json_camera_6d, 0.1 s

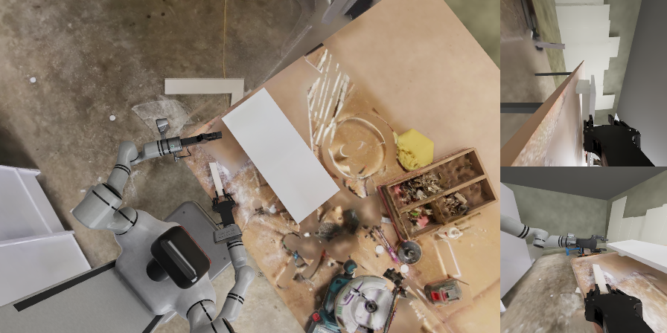R -111 104 1486, -28 -86 42, 95 -30 3, 23. L -120 -113 1445, 97 -22 10, 8 -10 -99, 44. Camera 1509, 0 -10 -100
{"right": {"position": [-0.111, 0.104, 1.486], "rotation": [-0.100, -0.413, -0.905, 0.954, -0.298, 0.031], "gripper": 0.023}, "left": {"position": [-0.120, -0.113, 1.445], "rotation": [-0.229, -0.971, 0.074, 0.083, -0.095, -0.992], "gripper": 0.044}}

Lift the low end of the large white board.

{"right": {"position": [-0.107, 0.108, 1.480], "rotation": [-0.094, -0.414, -0.905, 0.959, -0.282, 0.030], "gripper": 0.018}, "left": {"position": [-0.110, -0.101, 1.445], "rotation": [-0.217, -0.973, 0.075, 0.085, -0.095, -0.992], "gripper": 0.044}}
